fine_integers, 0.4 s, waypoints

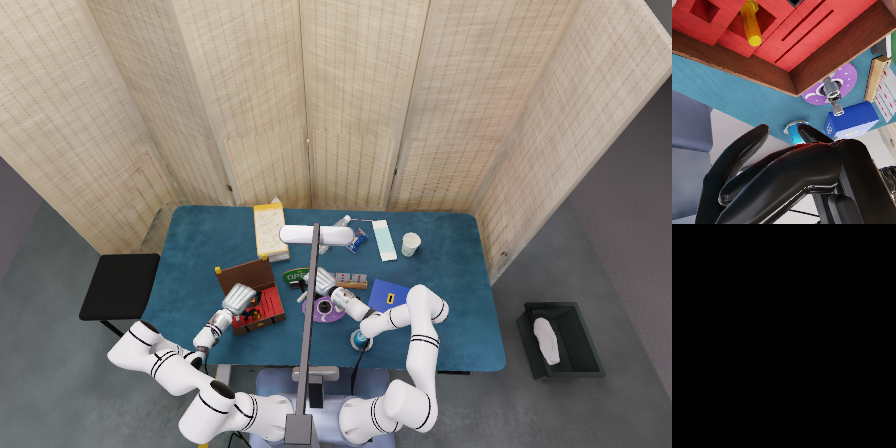R 407 55 172, -31 65 -69, 77 60 22, 13, tips -20 105 107, -41 117 135, -43 79 93, -54 79 74, -68 84 61. L 374 229 146, -6 -66 -75, 89 -38 26, 22, tips 30 96 116, 53 117 134, 49 78 87, 63 78 74, 72 83 55. Camera -123 -33 1402, 56 -2 -83, 0 -100 2
40653,5494,17179,-9723,-22398,-6867,1286,-2002,10451,10749,-4114,11674,13547,-4285,7942,9260,-5439,7912,7439,-6834,8409,6129,37404,22865,14590,21491,12828,-5541,2222,2970,9592,11640,5305,11710,13391,4945,7797,8659,6311,7799,7365,7213,8347,5461

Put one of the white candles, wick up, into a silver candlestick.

41647,4818,14435,-8266,-26549,-3162,0,-2004,10449,10757,-4114,11665,13544,-4281,7941,9253,-5431,7910,7426,-6834,8409,6129,37782,24605,8928,24528,14078,-5951,1961,2970,9591,11641,5305,11711,13392,4944,7797,8658,6311,7799,7365,7210,8346,5457
